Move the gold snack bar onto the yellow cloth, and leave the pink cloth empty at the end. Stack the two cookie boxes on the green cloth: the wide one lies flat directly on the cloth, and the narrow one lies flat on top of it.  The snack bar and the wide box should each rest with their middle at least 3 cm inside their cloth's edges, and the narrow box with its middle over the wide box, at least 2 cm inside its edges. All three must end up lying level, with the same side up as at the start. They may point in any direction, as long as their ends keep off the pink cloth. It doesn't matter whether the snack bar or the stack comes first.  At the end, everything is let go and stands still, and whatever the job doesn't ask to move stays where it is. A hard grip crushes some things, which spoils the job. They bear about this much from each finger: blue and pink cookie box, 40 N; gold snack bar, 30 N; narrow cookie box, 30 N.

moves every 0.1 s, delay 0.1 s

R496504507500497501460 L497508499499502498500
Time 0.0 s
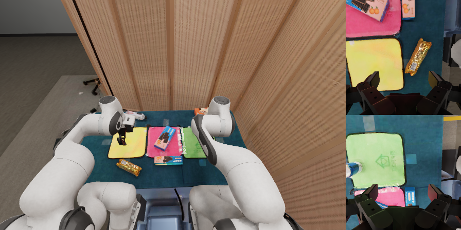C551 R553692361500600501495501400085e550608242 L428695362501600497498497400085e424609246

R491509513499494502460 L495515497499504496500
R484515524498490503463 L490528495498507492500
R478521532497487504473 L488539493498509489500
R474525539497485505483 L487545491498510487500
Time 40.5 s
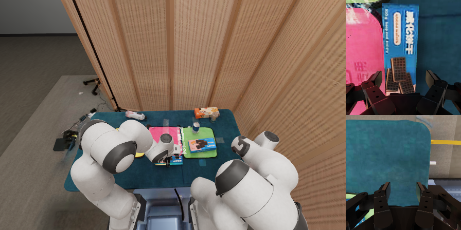C551 R618730336499600500503500400044e552601264 L491762353500600500503500400076e445607307

L502509504
L502510504
L502508504
L501506505
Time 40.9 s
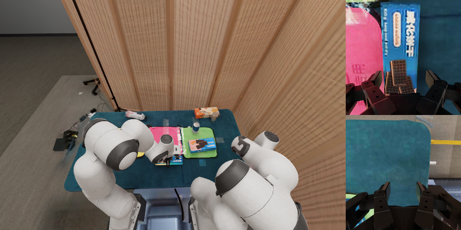C551 R618730336499600500503500400044e552601264 L492764353500600500503500400076e446608309

L501503505
L500501505
L500500505
L500500505
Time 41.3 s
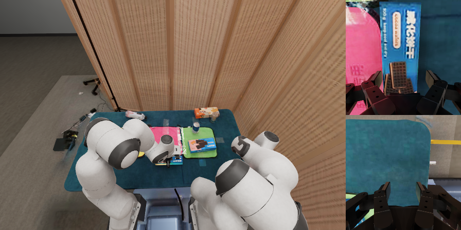C551 R618730336499600500503500400044e552601264 L492765353500600500503500400076e447609311

L500500504
L500500502
hold
hold
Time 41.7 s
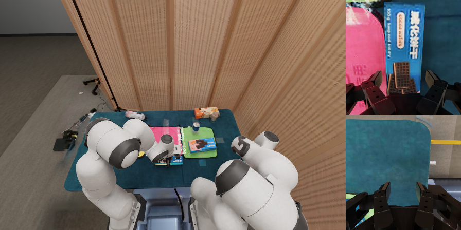C551 R618730336499600500503500400044e552601264 L492765354500600500503500400076e447609311

hold
L499500500499501501470
L499500500499501501470
L499500500499501501474
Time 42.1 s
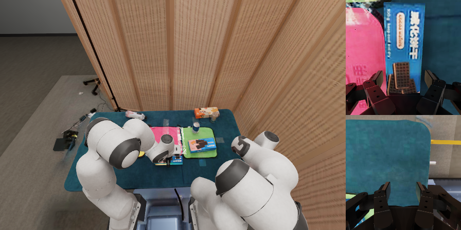C551 R618730336499600500503500400044e552601264 L492765354500600500503500400068e447609311

L499500500499501501483
L499500500500501500491
hold
hold
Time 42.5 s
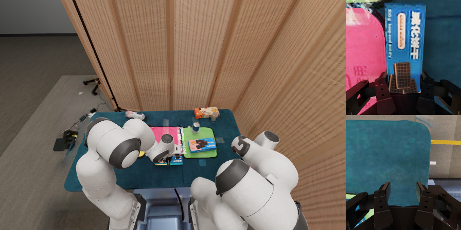C551 R618730336499600500503500400044e552601264 L493765354500600500503500400046e447609311

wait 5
L499494499
L499487499
L499473500
L500460500
L502448502
L505442503
